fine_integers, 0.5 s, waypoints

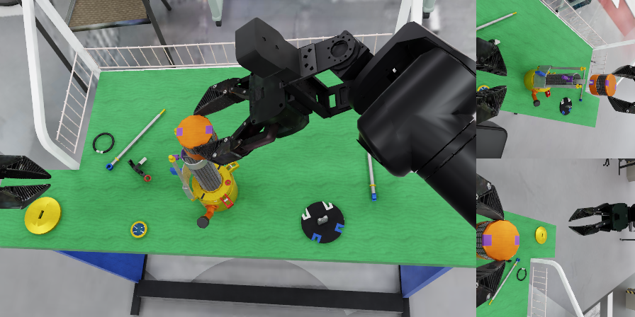R 440 -14 294, -10 87 -49, 99 11 1, 53. L 365 230 263, 26 -73 -64, -94 -33 0, 15. Camera 160 -200 874, 38 19 -91, 10 -98 -16
43979,-1412,29439,-14691,-16524,-8646,5267,36508,22970,26266,20179,-14250,9453,1535

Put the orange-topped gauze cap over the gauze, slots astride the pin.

43975,598,29239,-14687,-16540,-8605,1131,36418,22958,26238,20180,-14250,9477,1594
